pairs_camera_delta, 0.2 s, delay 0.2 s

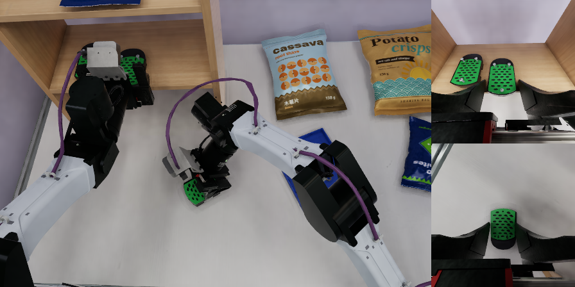R -37 101 874, -55 68 49, -51 -73 45, 60. L -191 -147 788, 5 -81 59, 100 0 -9, 78. Camera 852, -8 -46 -88

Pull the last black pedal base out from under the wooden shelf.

R: position x=+2 y=-4 z=-1 rotation rx=+0.6 ry=+0.7 rz=+0.3 grip=-41 | L: position x=+0 y=+1 z=+0 rotation rx=-0.1 ry=-0.4 rz=-0.3 grip=-42
